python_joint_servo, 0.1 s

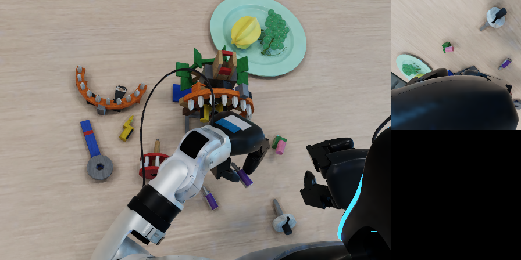R joints -80 -97 70 -40 -82 -36 -38, 191 -105 184, 47 1 -88, -66 67 -35, 22, tips -33 70 132, -34 98 125, -59 42 53. L joints -33 23 -27 -18 43 1 -43, 205 1 117, -51 -29 -81, 51 -86 -2, 13, tips 24 74 117, 24 95 119, 54 44 49. Camera 6 210 728, 41 -20 -89, -6 -98 19
right.servo_j([-1.388, -1.686, 1.222, -0.700, -1.439, -0.621, -0.667])
right.gripper.move(0.022)
right.move_thumb(-0.033, 0.070, 0.132)
right.move_index(-0.034, 0.098, 0.125)
right.move_middle(-0.059, 0.042, 0.053)
left.servo_j([-0.575, 0.408, -0.464, -0.309, 0.742, 0.022, -0.748])
left.gripper.move(0.013)
left.move_thumb(0.024, 0.074, 0.117)
left.move_index(0.024, 0.095, 0.119)
left.move_middle(0.054, 0.044, 0.049)

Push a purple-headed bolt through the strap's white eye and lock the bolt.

right.servo_j([-1.369, -1.552, 1.232, -0.735, -1.297, -0.518, -0.499])
right.gripper.move(0.028)
right.move_thumb(-0.033, 0.071, 0.132)
left.servo_j([-0.591, 0.413, -0.367, -0.386, 0.685, 0.128, -0.834])
left.gripper.move(0.000)
